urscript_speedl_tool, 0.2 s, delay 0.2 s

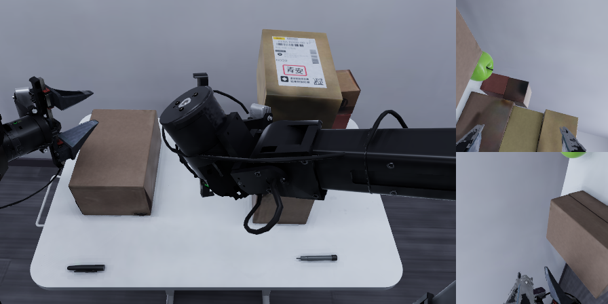R -48 407 401, -30 46 84, 1 88 -48, 0. L -244 481 503, 64 20 74, 4 -97 23, 54. Camera 698, 2 76 65, 100 -2 0

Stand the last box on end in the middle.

speedl(in_tool([-0.008, 0.056, 0.065, 0.00, 0.06, 0.00]), a=5) # right
rq_move(255) # right
speedl(in_tool([0.049, -0.031, -0.033, 0.03, 0.04, -0.04]), a=5) # left
rq_move(96) # left
